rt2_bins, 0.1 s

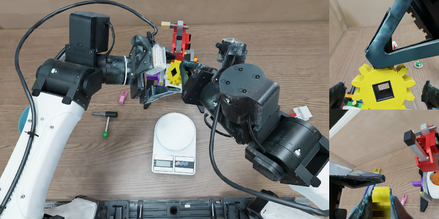R 304 -22 403, 82 45 -35, 14 -75 -65, 16. L 304 8 378, 11 -93 -34, -99 -6 -14, 72. Camera 65 26 792, 35 0 -94, -3 -100 -1

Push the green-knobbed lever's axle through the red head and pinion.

0 128 128 128 128 128 128 255 128 135 130 128 130 130 51
